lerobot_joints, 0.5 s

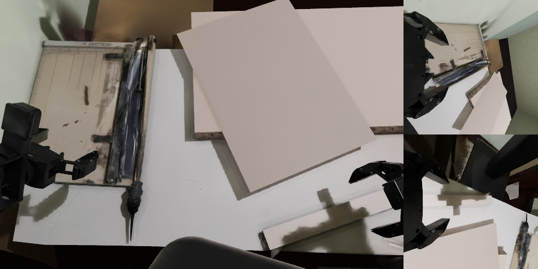R joints -26 -85 56 -112 -7 -4 58, 277 -306 73, -14 39 -91, 94 35 1, 74. L joints 22 44 27 -140 55 73 -1, 377 315 145, 60 -23 -76, -36 -93 0, 82. Camera 145 35 838, 35 2 -94, 5 -100 0
{"right_j1.pos": -26.1, "right_j2.pos": -85.3, "right_j3.pos": 55.6, "right_j4.pos": -112.3, "right_j5.pos": -7.3, "right_j6.pos": -4.3, "right_j7.pos": 58.0, "right_grip.pos": 90, "left_j1.pos": 22.1, "left_j2.pos": 43.9, "left_j3.pos": 26.6, "left_j4.pos": -139.9, "left_j5.pos": 54.8, "left_j6.pos": 73.3, "left_j7.pos": -1.1, "left_grip.pos": 100}

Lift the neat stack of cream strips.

{"right_j1.pos": -24.7, "right_j2.pos": -80.2, "right_j3.pos": 57.3, "right_j4.pos": -107.8, "right_j5.pos": -3.7, "right_j6.pos": -5.0, "right_j7.pos": 57.0, "right_grip.pos": 90, "left_j1.pos": 22.1, "left_j2.pos": 43.9, "left_j3.pos": 26.6, "left_j4.pos": -139.9, "left_j5.pos": 54.8, "left_j6.pos": 73.3, "left_j7.pos": -1.1, "left_grip.pos": 100}
